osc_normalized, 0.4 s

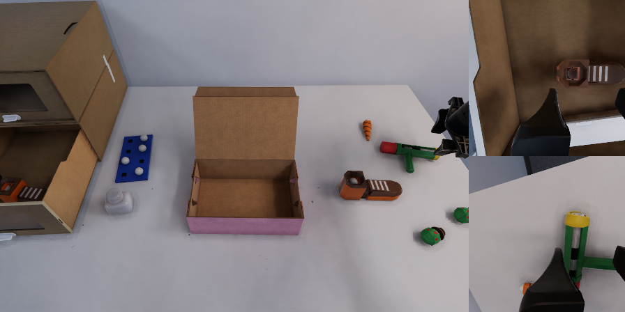R 478 -466 78, 29 -6 -96, -94 20 -29, 54. L 345 547 133, 34 -1 -94, -10 -99 -3, 65. Camera 10 31 575, 65 1 -76, -1 -100 -1

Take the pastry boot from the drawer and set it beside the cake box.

[0.000, 0.000, 0.000, 0.000, 0.000, 0.000, -0.09, 0.043, 0.006, -0.118, 0.000, 0.000, 0.000, -0.33]
